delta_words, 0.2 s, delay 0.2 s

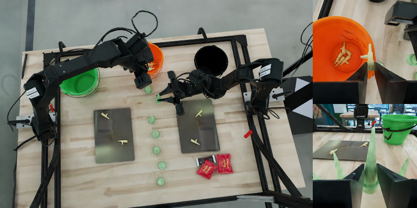R 2 933 273, -95 26 -19, -20 0 98, 17. L -56 881 380, 43 89 13, 34 -3 -94, 9. Camera 1035, -1 97 25, 100 1 0

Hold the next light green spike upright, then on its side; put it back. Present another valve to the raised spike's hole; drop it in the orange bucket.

R right 0 tipaway 0 close 17 L left 2 down 1 away 57 tipnear 1 ccw 13 tipleft 5 close 9
